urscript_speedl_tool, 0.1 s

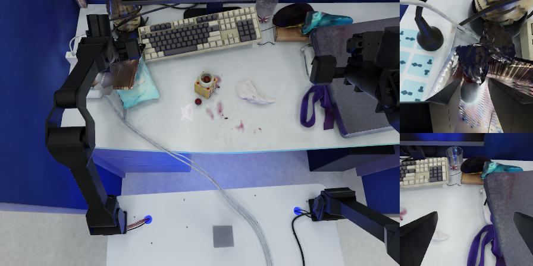R 340 558 373, -6 65 76, 100 2 7, 86. L -291 759 536, -14 79 60, 98 1 22, 30. Camera 835, 0 95 31, 100 0 0

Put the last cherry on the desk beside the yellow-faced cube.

speedl(in_tool([0.000, 0.000, 0.000, 0.00, 0.00, 0.00]), a=5) # right
rq_move(0) # right
speedl(in_tool([0.004, 0.002, 0.054, 0.00, 0.00, 0.00]), a=5) # left
rq_move(166) # left
